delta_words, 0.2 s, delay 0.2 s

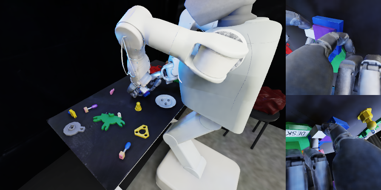R 40 571 798, -33 92 -20, 64 7 -77, 17, tips -44 -81 199, -43 -107 199, -26 -75 100, -5 -78 93, 13 -85 83. L -15 585 748, 41 90 13, -91 39 15, 0, tips -36 91 188, -38 97 189, -25 77 99, -4 79 94, 15 84 84. Camera 622, 0 62 79, 100 0 0

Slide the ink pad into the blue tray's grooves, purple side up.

R left 1 up 1 near 2 ccw 1 open 9t498504501i499498501m500500500l500500500 L right 2 away 1 tipaway 0t500499500i500500500
